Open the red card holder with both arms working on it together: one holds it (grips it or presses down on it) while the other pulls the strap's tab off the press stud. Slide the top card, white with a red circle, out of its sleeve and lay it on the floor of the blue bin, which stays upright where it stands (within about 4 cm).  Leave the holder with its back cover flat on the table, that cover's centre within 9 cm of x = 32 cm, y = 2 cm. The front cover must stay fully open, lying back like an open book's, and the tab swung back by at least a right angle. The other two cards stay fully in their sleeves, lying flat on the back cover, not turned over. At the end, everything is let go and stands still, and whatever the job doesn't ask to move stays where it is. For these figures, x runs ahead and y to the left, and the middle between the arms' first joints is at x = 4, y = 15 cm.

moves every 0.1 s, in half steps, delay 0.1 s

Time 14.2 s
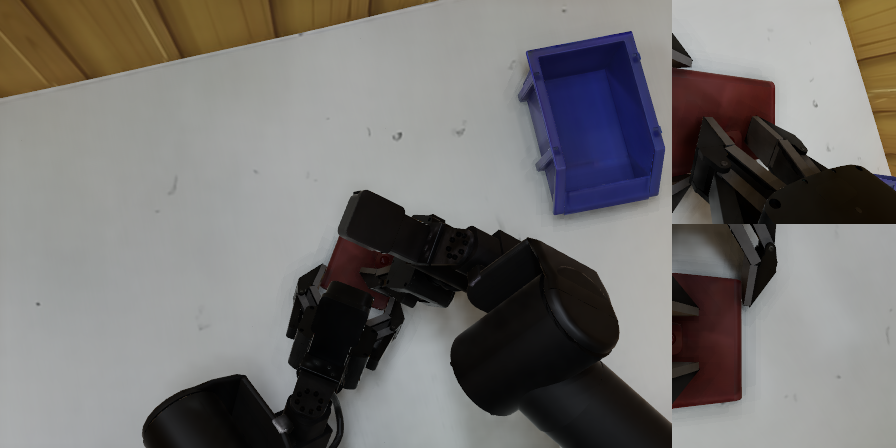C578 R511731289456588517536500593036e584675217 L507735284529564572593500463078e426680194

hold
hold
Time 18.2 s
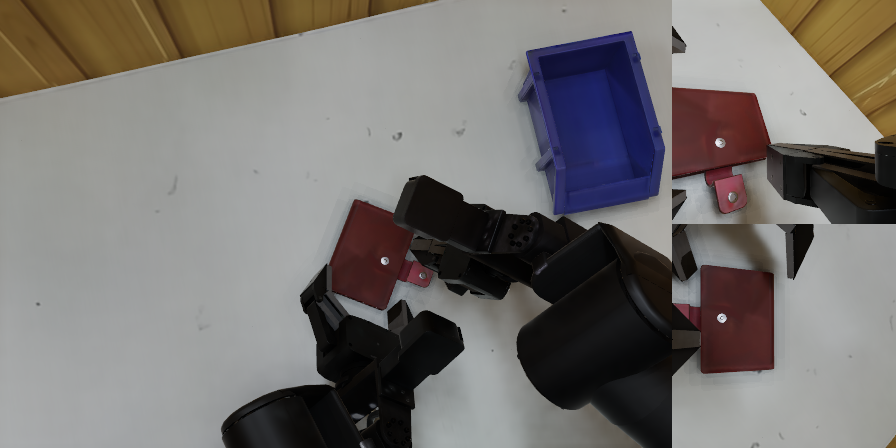C578 R524723290456588517536501593000e596668219 L507730284500557582582547467094e436681201

L489476511e485496515
L491460511e482496517
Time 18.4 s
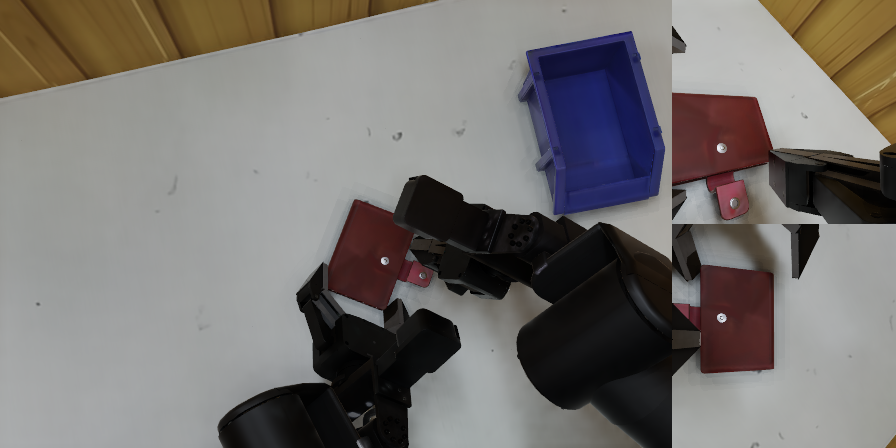C578 R524723290456588517536501593000e596668219 L506729285500558582582547467094e435681202

L489450515
L480444518
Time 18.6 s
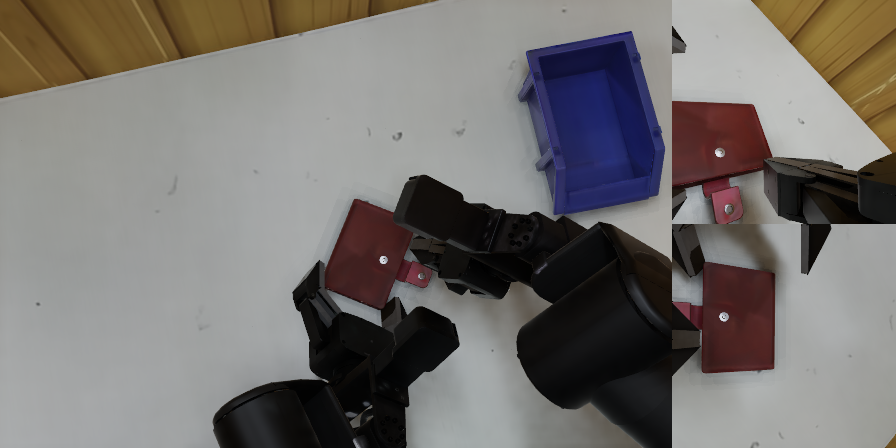C578 R524723290456588517536501593000e596668219 L505726285500558582582547467094e434681203

L470442521
L457444526
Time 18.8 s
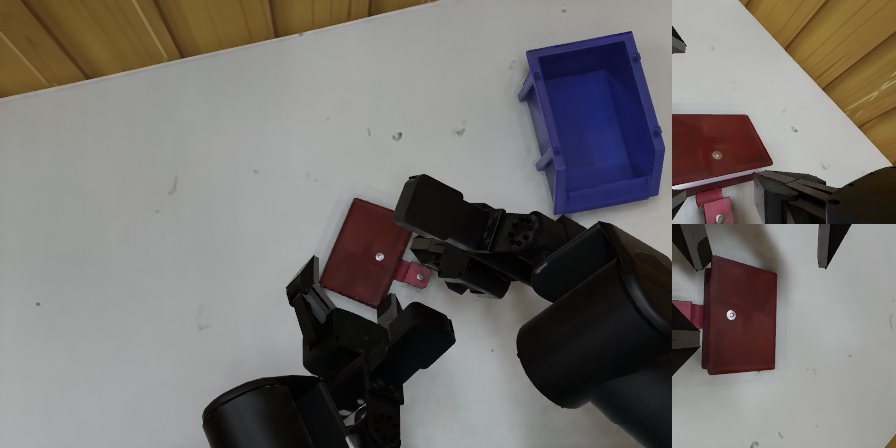C578 R524723290456588517536501593000e596668219 L503721286500558582582547467094e432680203

L451446530
L443458533
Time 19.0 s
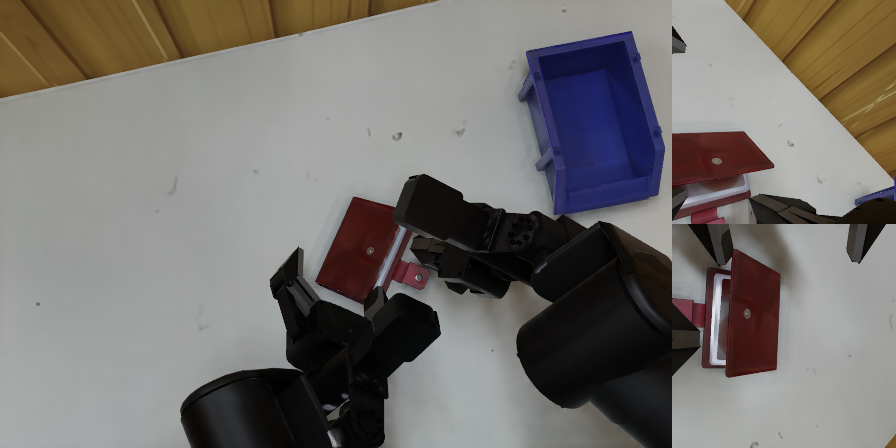C578 R524723290456588517536501593000e596668219 L497716288500558582582547467094e429679204

L439470533
L435486532
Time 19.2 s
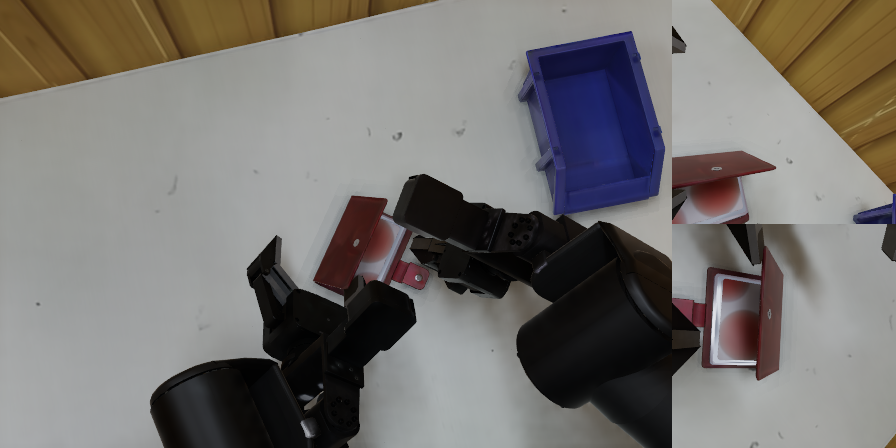C578 R524723290456588517536501593000e596668219 L493714290500558582582547467094e425678204

L435496534
R482502502 L441510531
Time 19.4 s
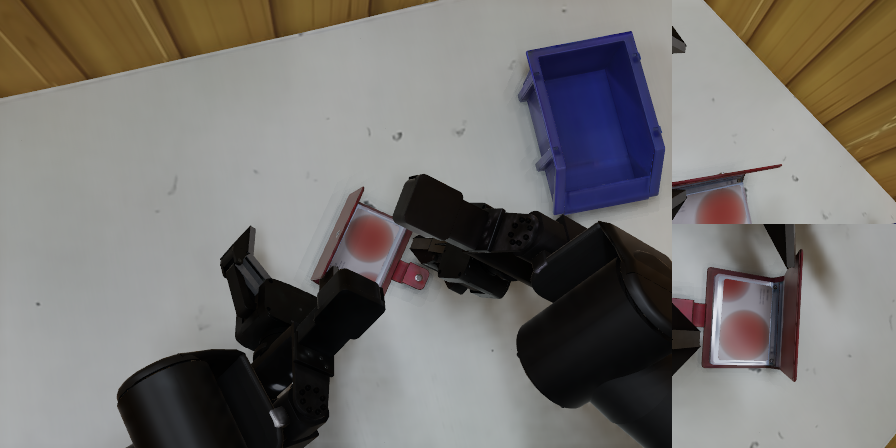C578 R524723290456588517536501593000e596669219 L485714293500558582582547467094e419676204

R466504503 L447520529
R461506505 L492514501503500490460
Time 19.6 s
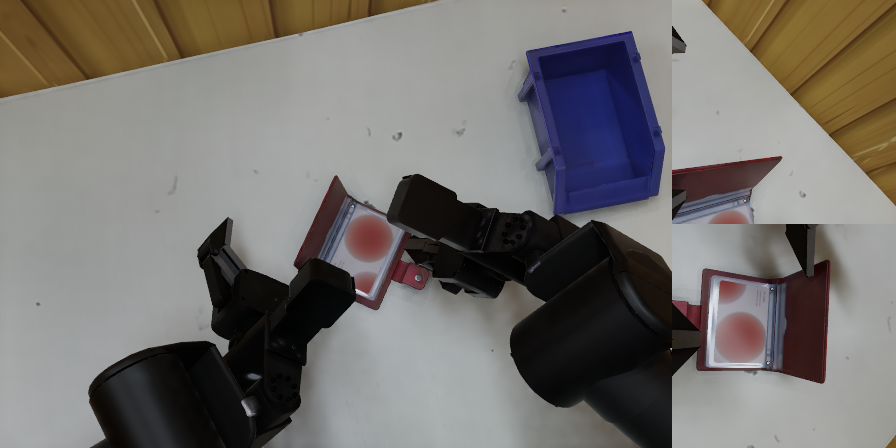C578 R520723290455588516536501593000e594670220 L480717295500558582582546467094e415675204

R467506507 L537502473502502480460
R471506505 L556500457498504476460
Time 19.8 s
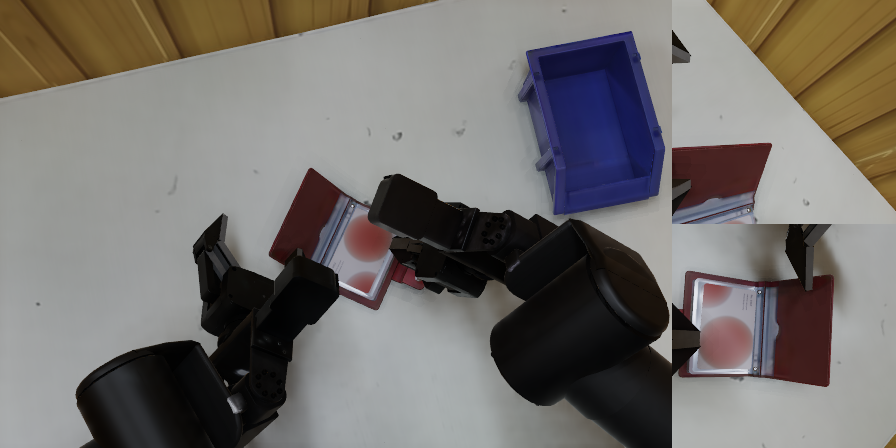C578 R516724291455588516536501593000e591671222 L483718293504557582585541467064e414675202

R473506506 L556502459498502476460
R471508505 L558502461498502476460
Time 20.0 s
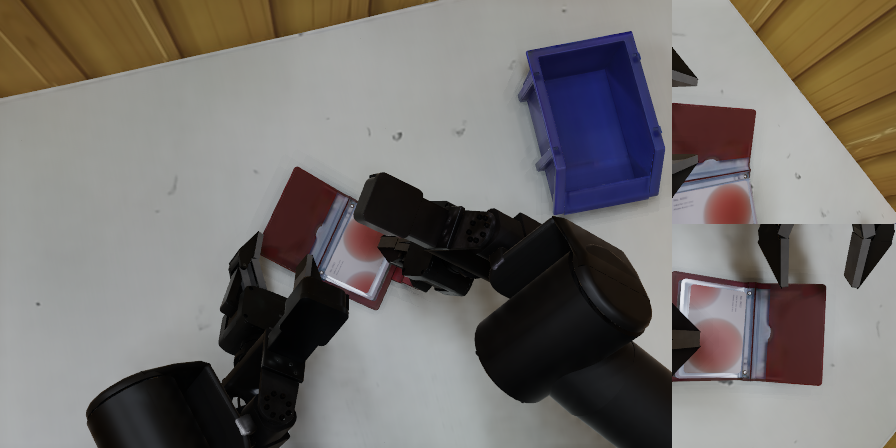C578 R514724291455588516536501593000e590672223 L487718289509557581587535466045e415675199

R473508508e470514503 L556504463498502478461
R475510506e470514501 L554514475500500476477
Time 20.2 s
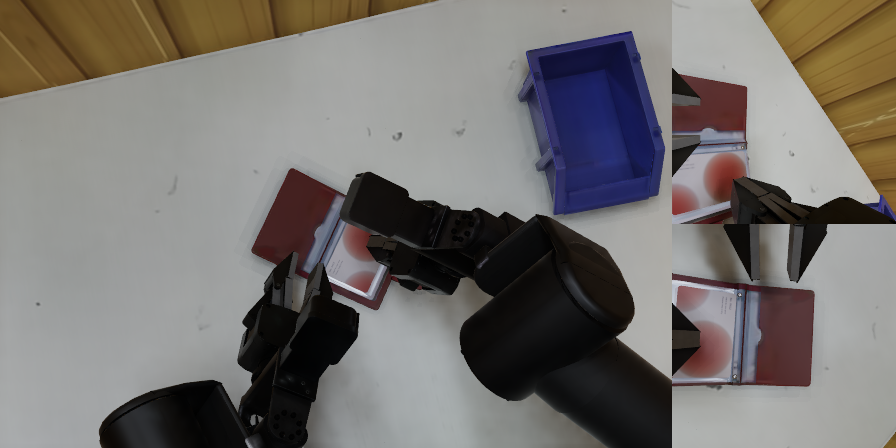C578 R511725292456588516536501593000e587673224 L493719285514557581590527465015e416676196

R474512502 L558522481500502476493
R479510506 L552526483498502480500
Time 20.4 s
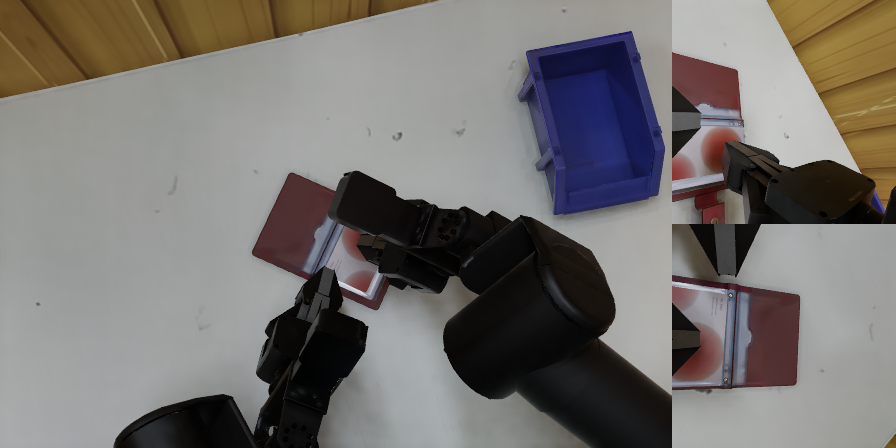C578 R509726292455588516536501593000e584674224 L499721282519556581592519465000e418677194

R490504505 L527512494499500488500e517506485
R491502505 L522510500501500490500
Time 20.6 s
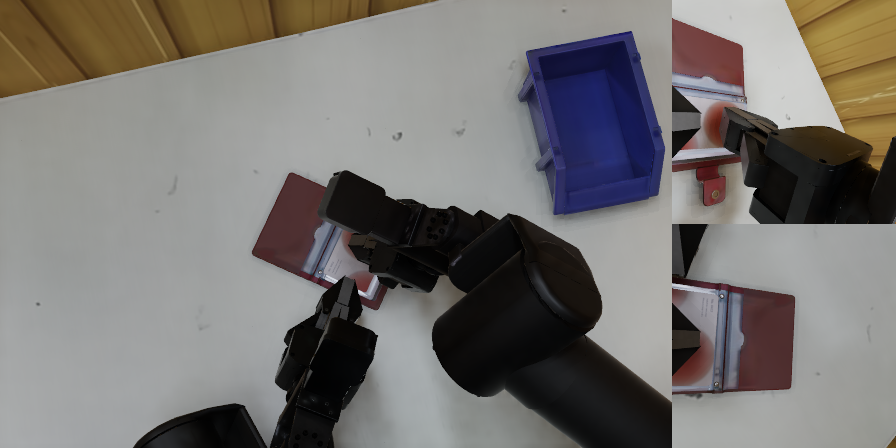C578 R507727292455588516536501593000e583675225 L504724280523556580592513464000e420678192

R491504505 L524512506501500488500
R492506503 L524514504501500490500
